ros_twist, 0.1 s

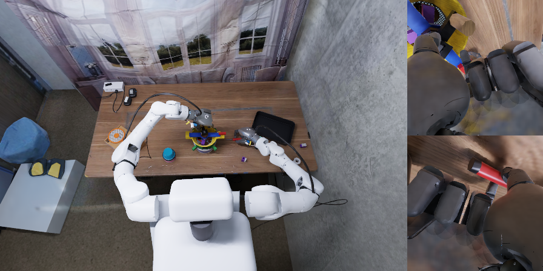R 506 -238 18, 1 29 -96, -100 -2 -2, 13, tips -44 -156 227, -47 -179 230, -17 -148 130, 6 -146 128, 25 -145 122. L 503 -28 210, 40 11 -91, 28 -96 1, 39, tips -80 142 219, -82 192 220, -37 148 124, -17 150 123, 3 155 118. Camera -130 -5 1335, 46 -2 -89, -5 -100 -1

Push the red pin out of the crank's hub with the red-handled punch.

right_twist: {linear: {x: 0.000, y: 0.003, z: -0.027}, angular: {x: 0.00, y: 0.00, z: 0.00}}
right_gripper: {position: 0.000}
right_thumb: {thumb_x: 0.000, thumb_y: 0.000, thumb_z: 0.000}
right_index: {index_x: 0.000, index_y: 0.000, index_z: 0.000}
right_middle: {middle_x: 0.000, middle_y: 0.000, middle_z: 0.000}
right_ring: {ring_x: 0.000, ring_y: 0.000, ring_z: 0.000}
right_little: {little_x: 0.000, little_y: 0.000, little_z: 0.000}
left_twist: {linear: {x: 0.000, y: 0.000, z: 0.000}, angular: {x: 0.00, y: 0.00, z: 0.00}}
left_gripper: {position: 0.038}
left_thumb: {thumb_x: 0.000, thumb_y: 0.000, thumb_z: 0.000}
left_index: {index_x: 0.000, index_y: 0.000, index_z: 0.000}
left_middle: {middle_x: 0.000, middle_y: 0.000, middle_z: 0.000}
left_ring: {ring_x: 0.000, ring_y: 0.000, ring_z: 0.000}
left_little: {little_x: 0.000, little_y: 0.000, little_z: 0.000}
